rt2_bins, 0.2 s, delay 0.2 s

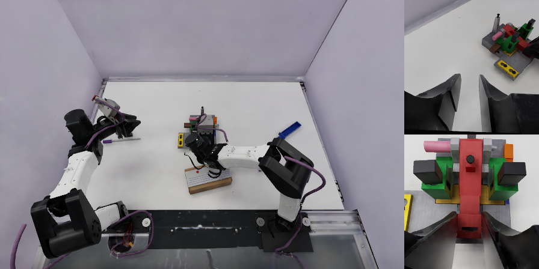R 343 0 68, 89 1 -46, 1 -100 0, 30. L 342 261 208, 69 -71 -15, -71 -70 0, 28. Camera -109 13 853, 51 -1 -86, -1 -100 1

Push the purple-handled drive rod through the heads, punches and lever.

0 128 128 133 128 141 128 255 128 128 128 128 128 128 175
